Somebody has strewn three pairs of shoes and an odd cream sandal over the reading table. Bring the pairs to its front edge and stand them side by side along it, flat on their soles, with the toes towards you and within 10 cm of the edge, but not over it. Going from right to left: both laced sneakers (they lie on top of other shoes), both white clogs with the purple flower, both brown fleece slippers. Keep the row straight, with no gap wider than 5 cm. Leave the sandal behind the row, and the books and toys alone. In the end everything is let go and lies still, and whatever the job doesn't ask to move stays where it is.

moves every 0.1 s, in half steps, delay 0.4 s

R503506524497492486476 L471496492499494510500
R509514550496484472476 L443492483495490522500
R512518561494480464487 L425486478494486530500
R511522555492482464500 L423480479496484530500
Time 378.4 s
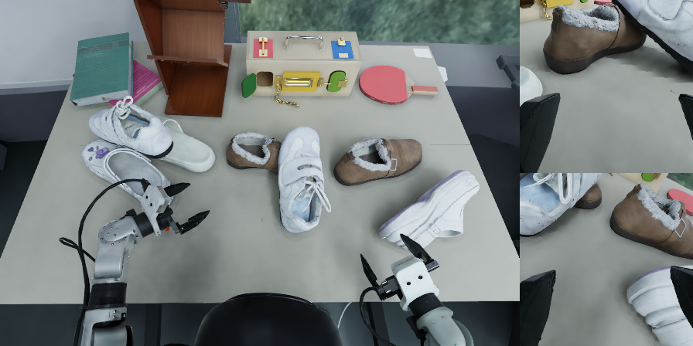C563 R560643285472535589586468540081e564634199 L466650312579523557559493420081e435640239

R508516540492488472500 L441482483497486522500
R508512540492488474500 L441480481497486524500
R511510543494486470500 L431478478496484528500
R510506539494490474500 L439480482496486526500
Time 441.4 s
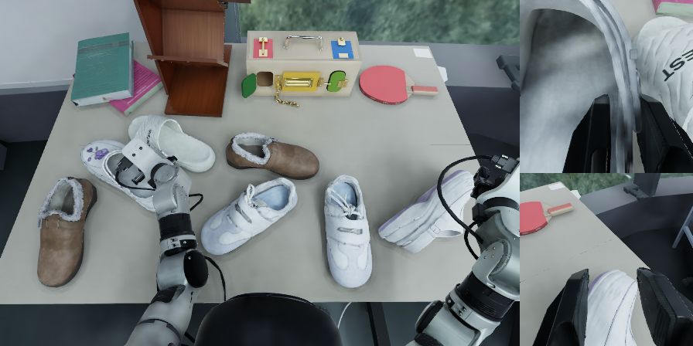C563 R613623315546537581587500451034e572624246 L427656339435551557562492578014e466632268

L470424508506510506490
L462414508506524508490
L466412508508536506490
L480426503508542506490
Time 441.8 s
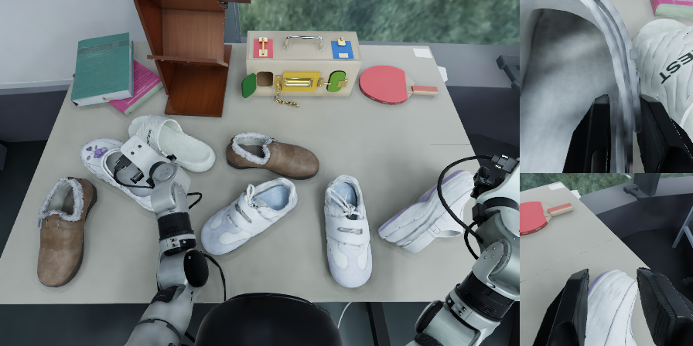C563 R613623315546537581587500451034e572624246 L427654339436551557563492577014e465632269

L498450498504546504490
L512464495504548502490
L515464491506548500490
L519468485506548500490
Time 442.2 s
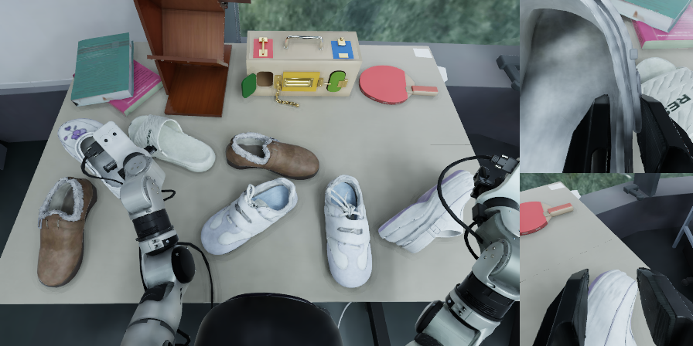C563 R613623315546537581587500451034e572624246 L419640340443546568574493567014e459630269

L523470481506548500490
L525472475506548500490
L526472470508548498490
L526474462508548498490
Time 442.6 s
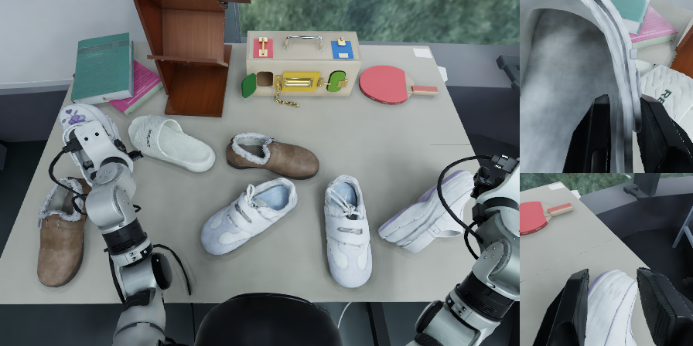C563 R613623315546537581587500451034e572624246 L419634338463545581589493544014e449631265

L523474457508548498490
L523474451506546500490
L523472447506546498490
L525472442508546498490
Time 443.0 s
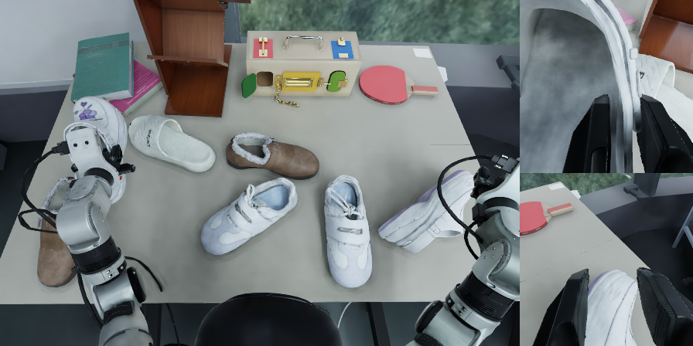C563 R613623315546537581587500451034e572624246 L422632333488544589598493517014e439631259

L524472438508546498490
L524474436508544500490
L524474436508544500490
L526480436508544500490
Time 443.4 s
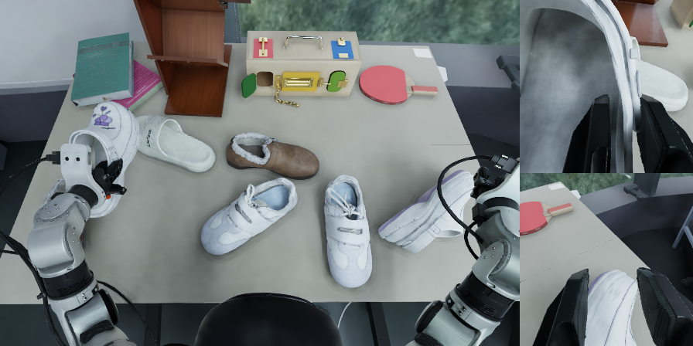C563 R613623315546537581587500451034e572624246 L427631323514545588599492488014e430630249

L526484436506544500490
L526494434506544502490
L524502434504544502490
L523516441504540502490
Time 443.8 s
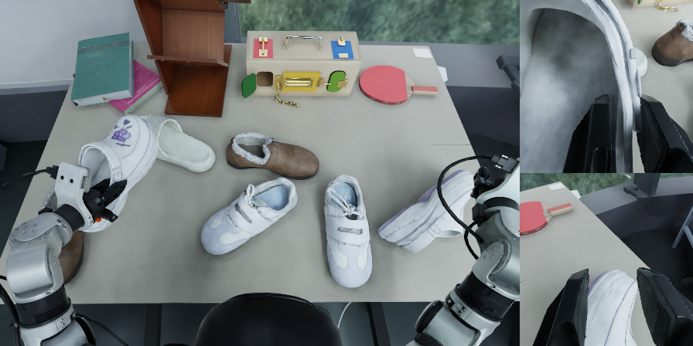C563 R613623315546537581587500451034e572624246 L432631311539546580591491461014e425628239

L515522451504532502490
L510526459502524502490
L501512476502514502490
L495510484502508502490
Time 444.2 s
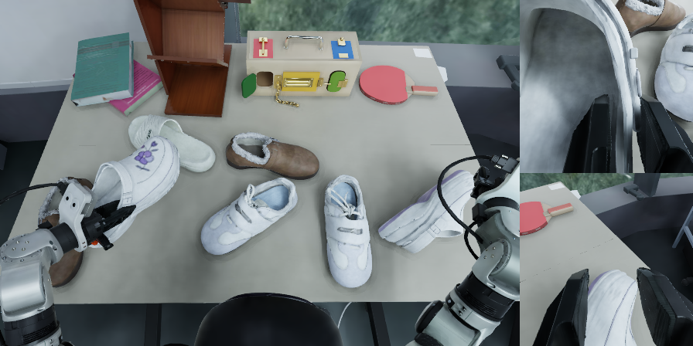C563 R613623315546537581587500451034e572624246 L438634300560547564576489436014e423627231

L493512486502506502490
L493514484502506500490e495490480
L493512486502504500490e493486480
L493504488502502498490
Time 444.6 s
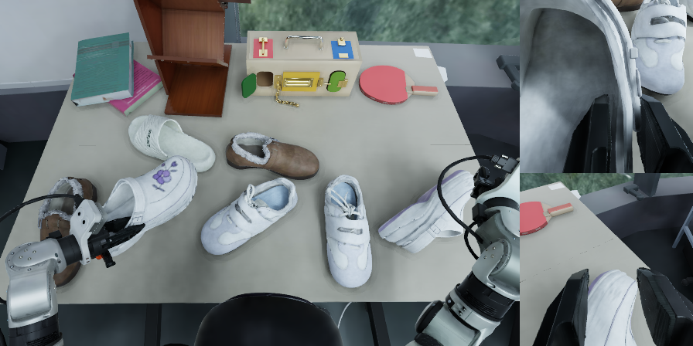C563 R613623315546537581587500451034e572624246 L442640293570548553565490425014e424628227

L494498492504502498490
L492500494
L492502492504502500490
L492504492
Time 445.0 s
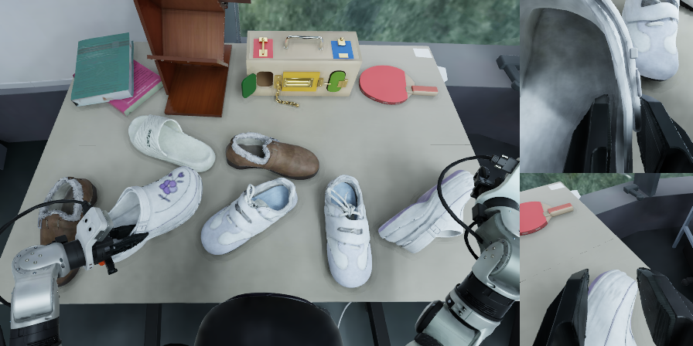C563 R613623315546537581587500451034e572624246 L443644290572550548560489421014e423627225

L488500495
L486494499e493484490
L486490501e492482492
L486486503
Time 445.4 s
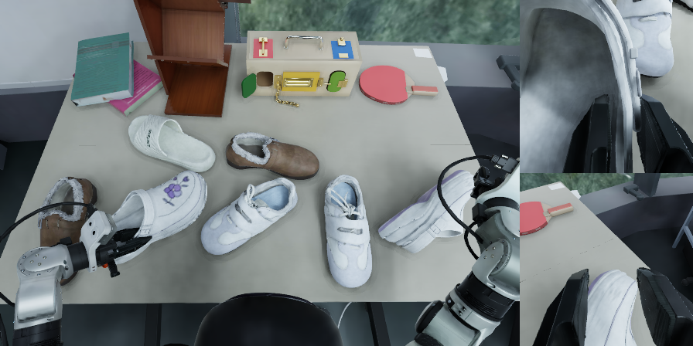C563 R613623315546537581587500451034e572624246 L444646289574549545557489419014e423628224

L488484503504496498490
L486486503
L488488503
L492492502
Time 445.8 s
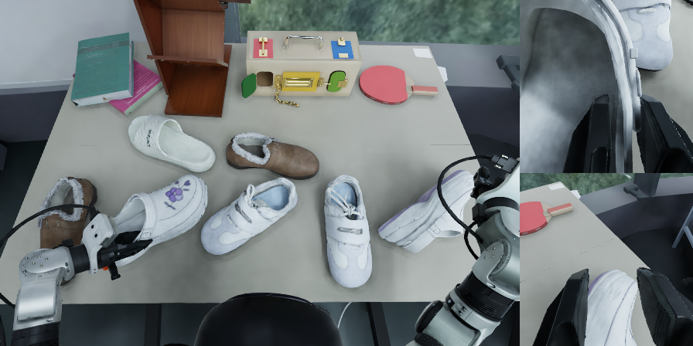C563 R613623315546537581587500451034e572624246 L444647288574550544557489418014e423626223

L496496500
hold
hold
hold
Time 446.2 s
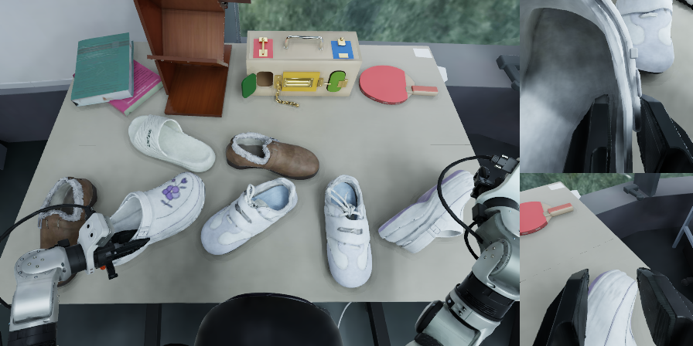C563 R613623315546537581587500451034e572624246 L443646288574549546558489419014e423626223

hold
R493516520494486492510 L504520496498500502490
R486534539487472487510 L506540492496500506490
R481548547483464481506 L506548494496500506490
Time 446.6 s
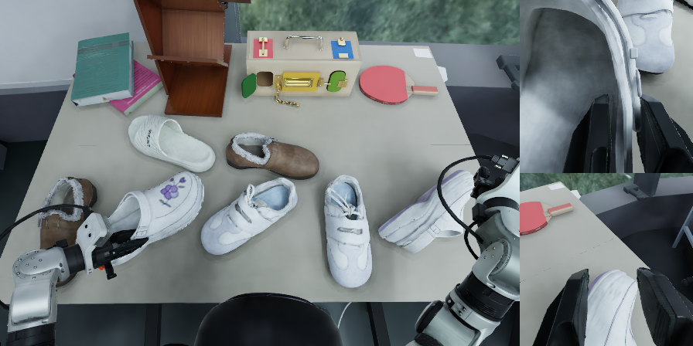C563 R613623315546537581587500451034e573624246 L442646288574549547558489419014e423626223

R479552543481464479500 L504546498
R474542540481462479500 L500534500
R472534538483462479500 L500528500
R468528534481462477500 L502518500
R466528530479464477500 L502510500
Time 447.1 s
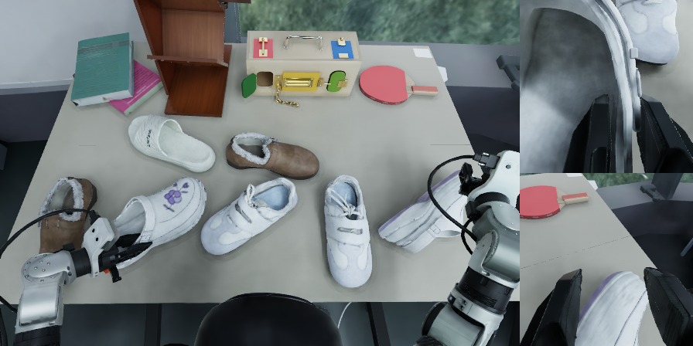C563 R610629321535540585594490466044e574622245 L443651287573551546558490419014e424627222

R461520524477464477500 L502506502500500500524
R459518522477466479500 L502504502500500500524
R455514519475466479500 L496494494498500500518e492486496
R451514519475468479500 L487486489e489476491
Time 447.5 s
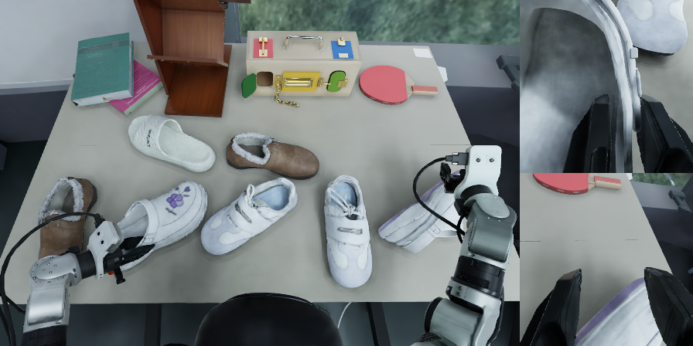C563 R604635327519547586597477491045e574619248 L443655287572552546558490420014e424629222

R443512517473468480500 L481472485
R437508518471468478500 L477464485
R431504514471468478500 L475460483
R426504510469470478500 L473460484
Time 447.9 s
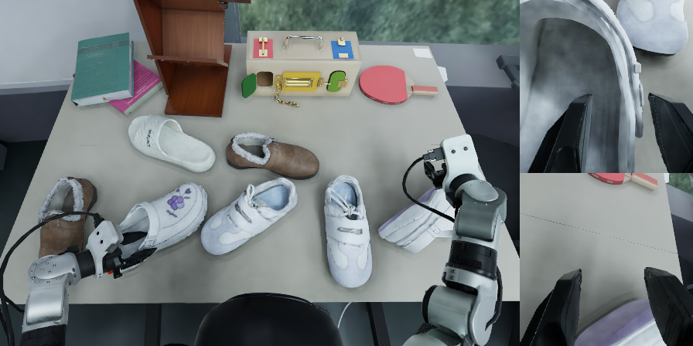C563 R597638331507557582593466516045e572615253 L442654287572552546558491419037e424628222

R422500507471474480500 L481474489
R420496505473476480500 L490490495
R438496504479482483500 L496500498e496484496
R436492502481484485500 L498502498e494482496
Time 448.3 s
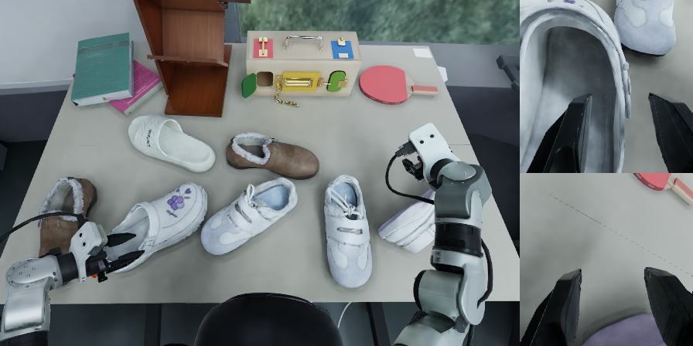C563 R585639334499570572582460540045e568611258 L438648285572552546558491419037e422623220

R430490498483486487500 L500504498
R420490497483486485500 L500504498
R442488499489490489500 L498504498
R444488497491492490500 L498504498
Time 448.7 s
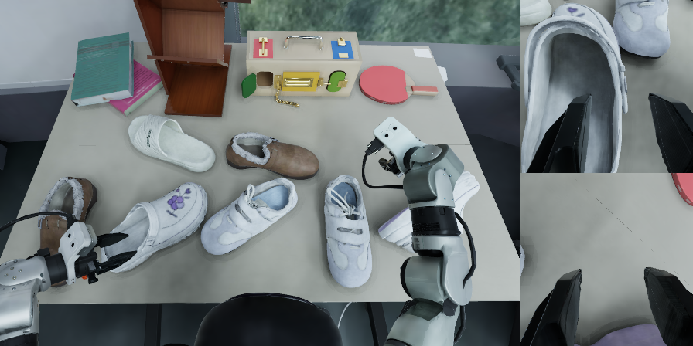C563 R571639335497580559571460558045e563608263 L437645284572552546558491419037e421621220

R437488492491492490500
R417488491489488489500
R440488494493492490500 Le496484498
R443490491496494492500 Le496484498
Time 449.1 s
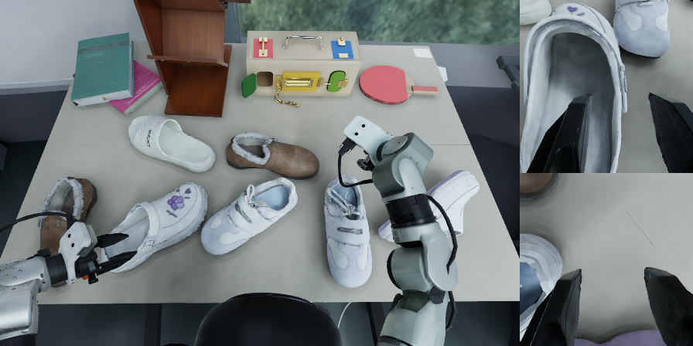C563 R560640334498586550563462567045e558606267 L437645284572551546558490419037e421620219

R437490488496494492500
R419488485496492492500
R443488489500494492500
R445492485500496494500
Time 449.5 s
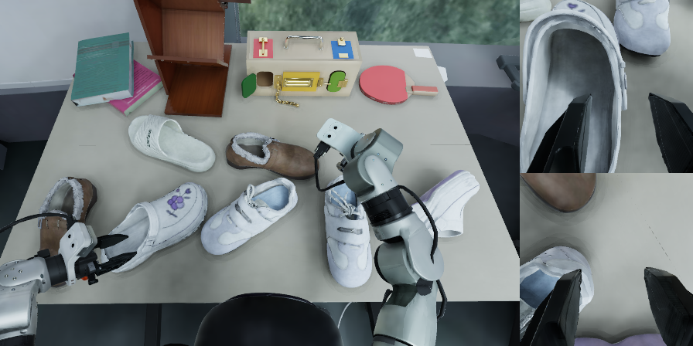C563 R548640332500590544557464574045e553606269 L436645283572552546559490420037e420619219

R437494482502496494500
R425494478500494496500
R445492485
R457494489
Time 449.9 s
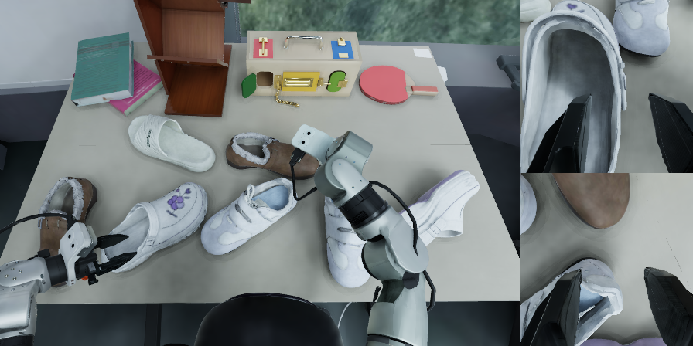C563 R536641328501592540552466578045e548605271 L436645283572552546559490420037e420618219

R459498488504500498500
R461498490 Le496486500
R470498494506498498500 Le496486500
R476496497
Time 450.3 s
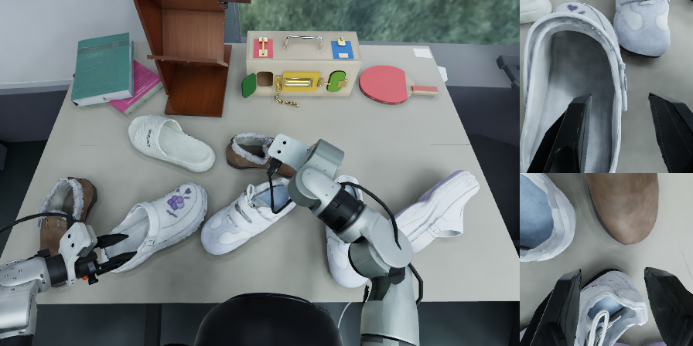C563 R526642324501593537549467581045e543606272 L436645284572552546559490420037e420618219

R480496499
R482498499
R484498499502500498500
R484500499
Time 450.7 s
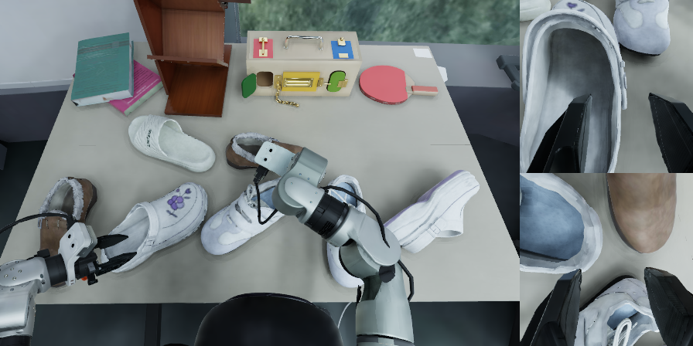C563 R520644321501593537548467581045e540607273 L436645283572552546558490420037e420616219

R486500499
R488496501
R492494502
R496492504
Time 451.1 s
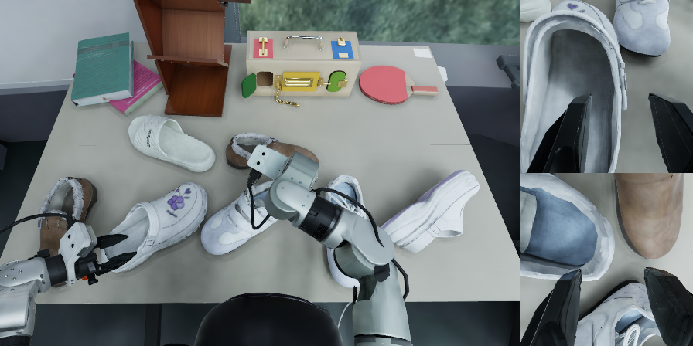C563 R517645320501593537547466582045e538607273 L436645284572552546559490420037e420616219

R496492506
R496492506
R496492506
R498492506
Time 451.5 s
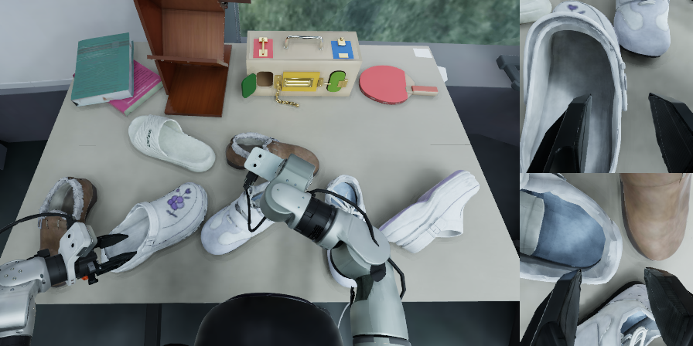C563 R515645319502593537547467582045e537608273 L436645284572552546559490420037e420616219

R498492504
R496492502
R498494502
hold
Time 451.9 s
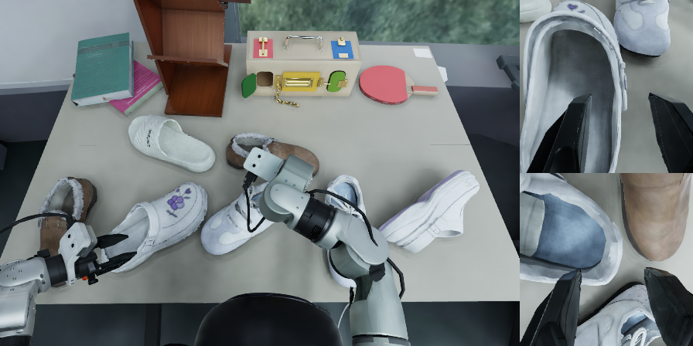C563 R515645319502593537547466582045e537608273 L436645284572552546559490420037e420616219

hold
hold
R502516508
R505532516
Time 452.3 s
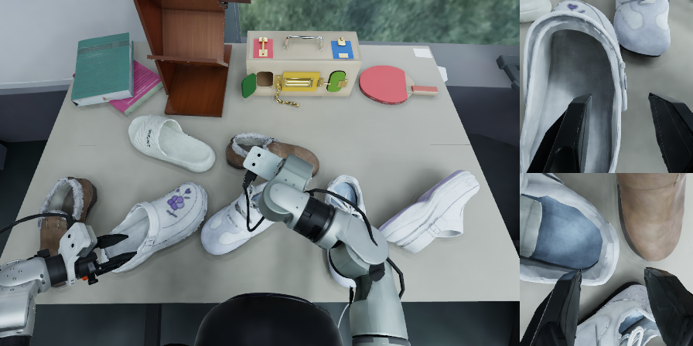C563 R515645320502592538547465581045e537608273 L436645284572552546559490420037e420616219

R505542516
R507540514
R505536512
R505536512
R504536508
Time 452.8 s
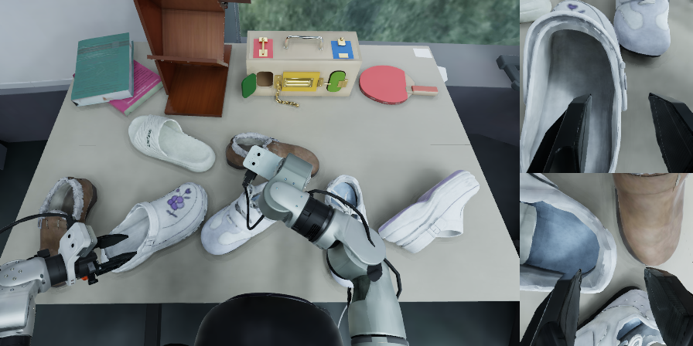C563 R515647322502592539547465581045e536609273 L436645284572552546559490420037e420616219

R506532508
R504526504
R502520502
R502516498498500500460
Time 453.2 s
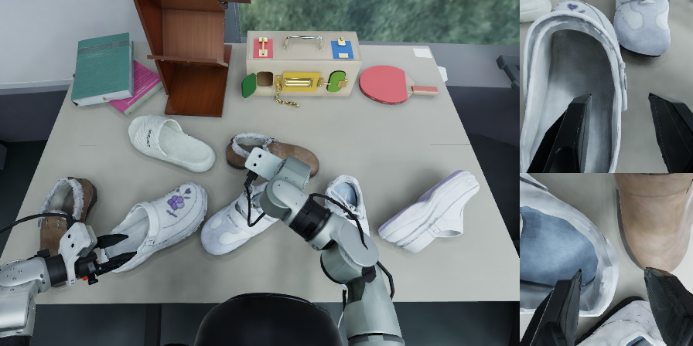C563 R515652324502592539547465581045e534612272 L436645284572552546559490420037e420616219

R502512496498498500460
R504510496498498498471
R504508498498500498486
R504508498498500498486
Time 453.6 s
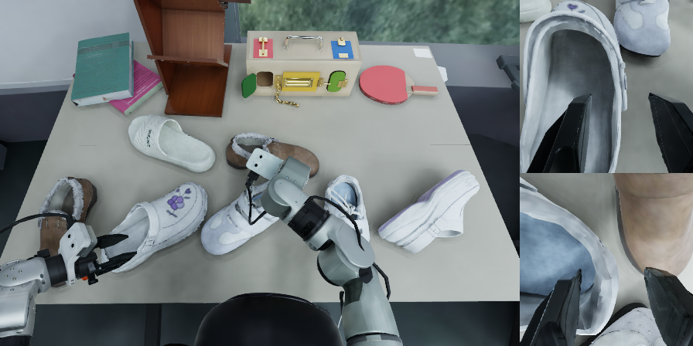C563 R516655326502592539547464581037e534614272 L436645284572552546559490420037e420616219

R504508498498500498486
R502490498498498500490
R502472498498496500490
R500462500496482500490
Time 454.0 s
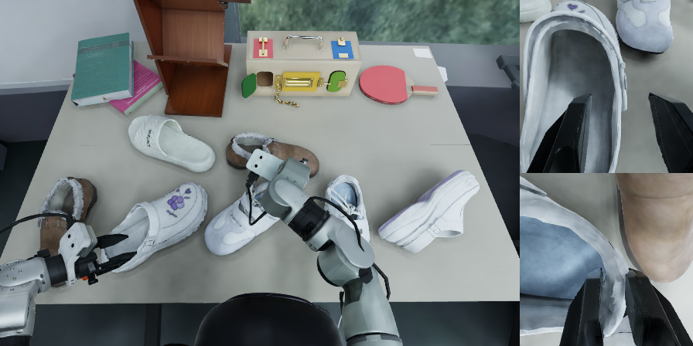C563 R516656326502592539547465581015e534614272 L436645284572552546559490420037e420616219

R488456505498464504490
R480470501496454504490
R476480499496452504490
R472486498496450504490
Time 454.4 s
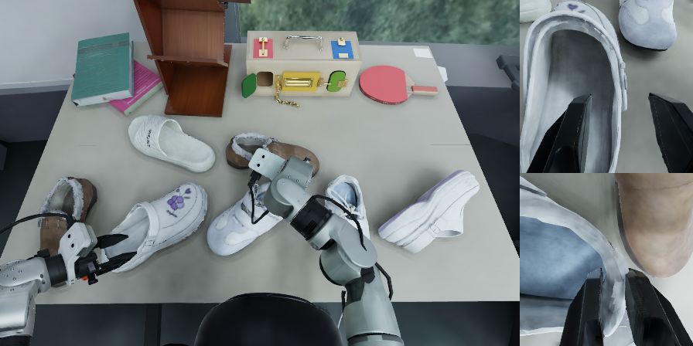C563 R517654325502592538546465582015e535613272 L436645284572552546559490420037e420616219

R476488497498450504490
R478490497498450506490
R482496495496452506490
R483500491494452504490
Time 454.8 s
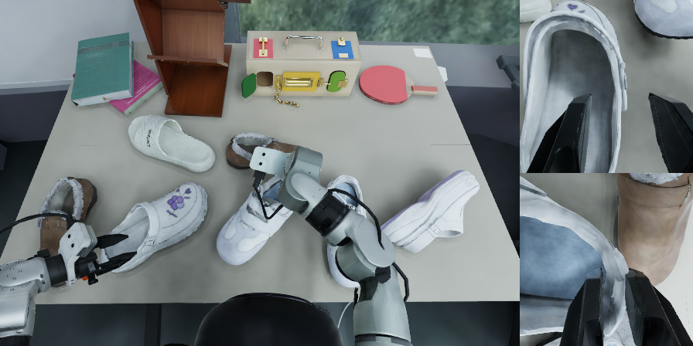C563 R516650326492593536526467591015e540610272 L436645284572552546559490420037e420616219

R489502491494454504490
R493500490496454504490
R496500492498454504490
R500500496502456504490
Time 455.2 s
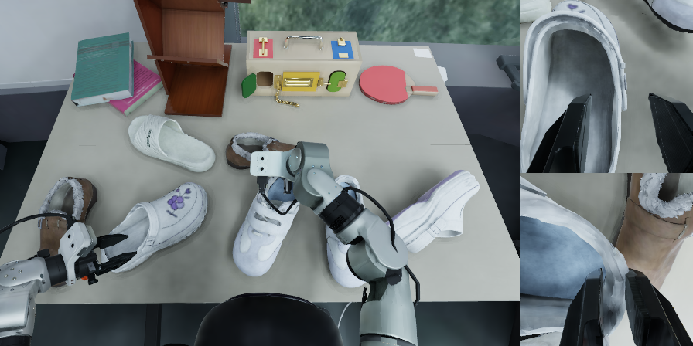C563 R514648327481593532499467594015e544609272 L436645284572552546559490420037e420616219

R504500500504458504490
R504498502502470504490
R500498500500484504490
R496494498498494504490
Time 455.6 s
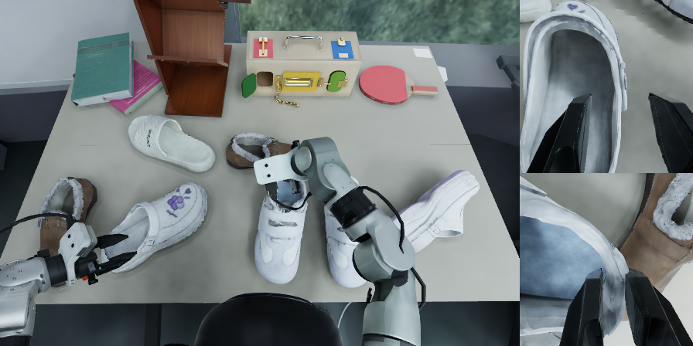C563 R513649326474593525473468591015e546609272 L436645284572552546559490420037e420616219

R492490498
R492490498
R490488501
R492488500
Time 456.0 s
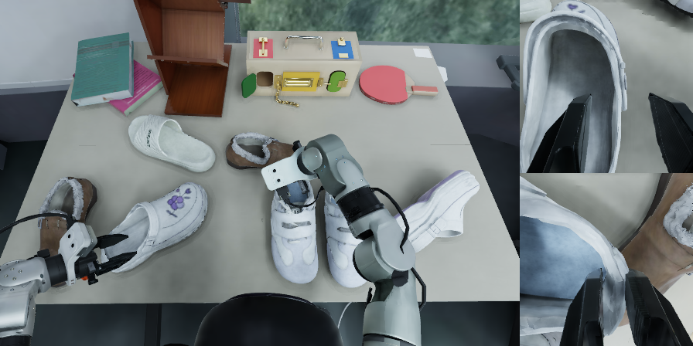C563 R515650326470593522459467585015e546608272 L436645284572552546559490420037e420616219

R494492500
R498496500
hold
hold
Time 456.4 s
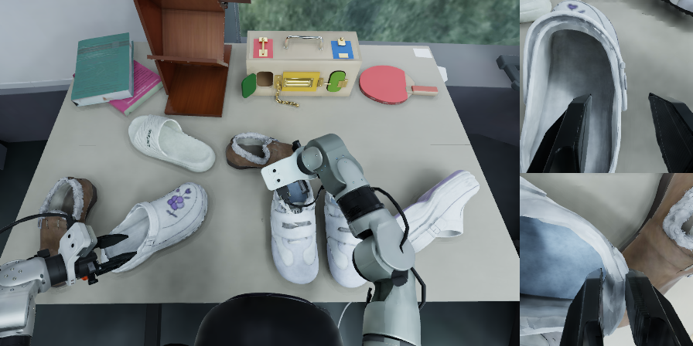C563 R515650326470593521459467585015e546608272 L436645284572552546559490420037e420616219

R504504500506502500490 L503486524500500504507
R508512498512502499490 L507472548498500506507
R506524496510502499490 L512460563498498508500
R502534494 L512462561494496508500
R502528498 L511472545494496506500
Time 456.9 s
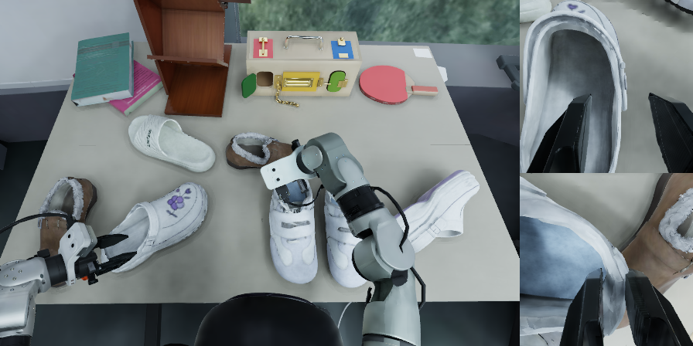C563 R514649326469593521459467585015e546608271 L436645284572552546559490419039e420616220

R506528500 L517478545492494508500
R504530498 L525476551493494512500
R504526498 L518482535495496510500
R506520498 L520502525489494513500
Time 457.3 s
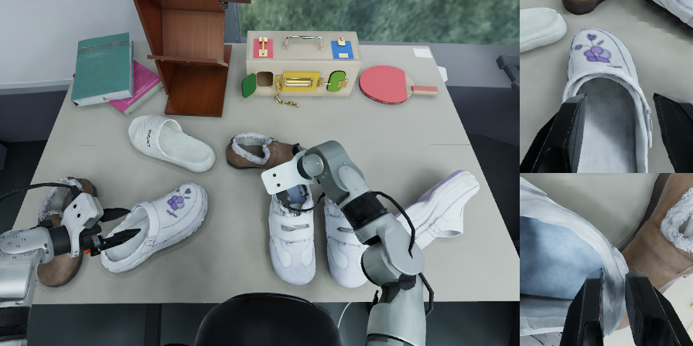C563 R514651325468591526460462583015e550610270 L439637295569556546558494419044e418611229

R506514500 L524506529489492517500
R506514498498500496524 L532504534489494525500
R506514498498502496524 L526520529484492531500
R510500493498502498518 L523528523480490535500
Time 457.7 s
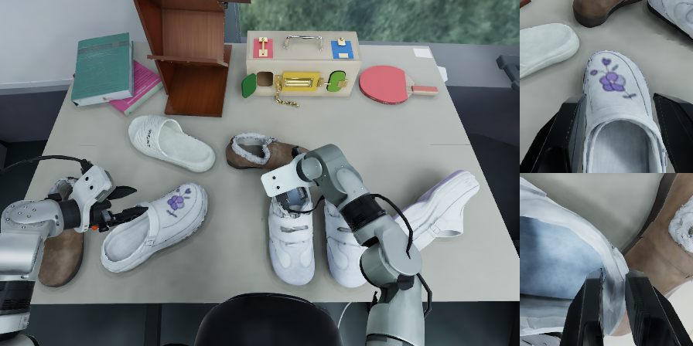C563 R514653325468591526460462583015e550611270 L443632303564562546560497420044e419606237

R511486489 L521530519478490539500
R511472485 L511528511477492543500
R511466485 L505522510479492545500
R507462486 L494518502479494545500
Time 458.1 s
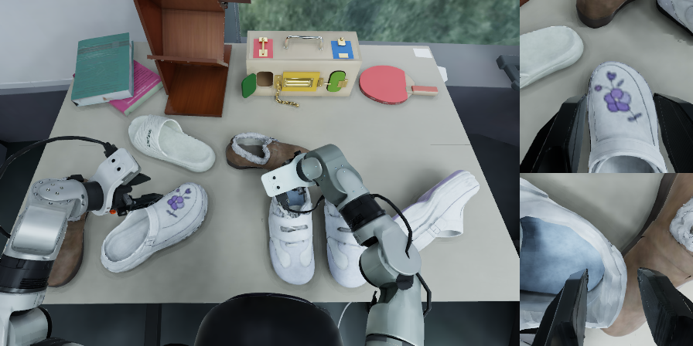C563 R515654326468591526460462584036e550611270 L450631309555571544562501421044e421605246

R505458488 L488514497479494543500
R502470492 L475506491479496543500
R500486496 L471504490479498543500
R498494498 L457502487479500543500
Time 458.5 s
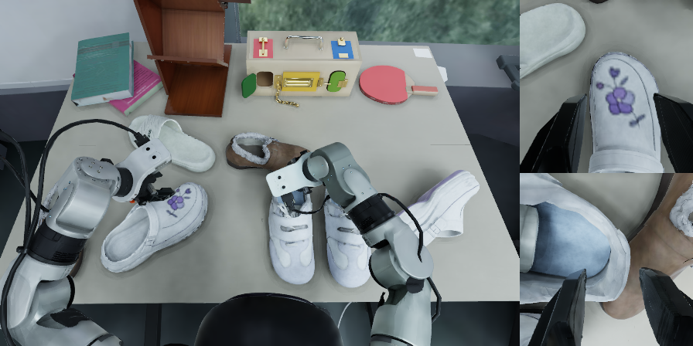C563 R518649323470592526460463584038e553610269 L454634312535587535563507422044e427602256

R498494500 L451500483478502541500
R498496500 L441498481480506537500
R498496500 L439496484482506533500
L449494489486506527500e506468496
